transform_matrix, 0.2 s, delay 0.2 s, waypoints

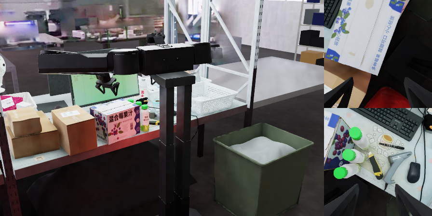R 609 -182 301, 33 26 -91, 61 -79 0, 59. L 459 175 318, 21 -28 -94, -80 -61 0, 80. Base. Camera -1263 714 876, 84 -43 -34, -45 -89 0
right matrix: 0.721 0.609 0.330 0.609 0.552 -0.793 0.258 -0.182 0.419 -0.004 -0.908 0.301; gripper: 0.059
left matrix: 0.566 -0.796 0.214 0.459 -0.746 -0.605 -0.276 0.175 0.350 -0.003 -0.937 0.318; gripper: 0.080
base: 0.000 0.000 0.000

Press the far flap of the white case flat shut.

done
